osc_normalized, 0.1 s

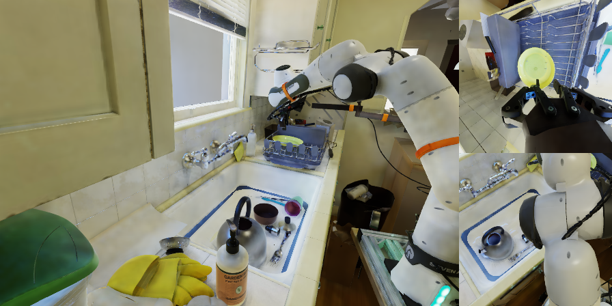R 395 -707 376, -13 -47 -87, 21 85 -49, 41. Camera 416 559 636, 21 -92 -33, -97 -24 3

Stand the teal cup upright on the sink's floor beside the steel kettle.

[0.016, 0.090, 0.000, 0.009, 0.053, 0.055, -0.86]
